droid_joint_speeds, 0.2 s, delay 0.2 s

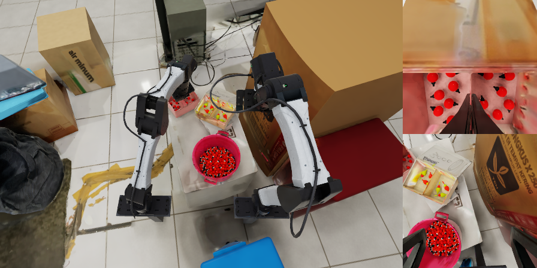R joints 15 77 99 -84 8 15, 276 -178 304, 48 -1 -88, -2 -100 0, 98. L joints -17 140 126 -68 -11 -50, 497 110 47, 19 14 -97, 56 -83 -1, 2. Camera -165 -15 914, 47 2 -88, 2 -100 -2

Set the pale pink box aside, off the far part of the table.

[0.00, 0.00, 0.00, 0.00, 0.00, 0.00, 0.00, 0.00, 0.01, 0.01, -0.01, 0.00, 0.00, 1.00]
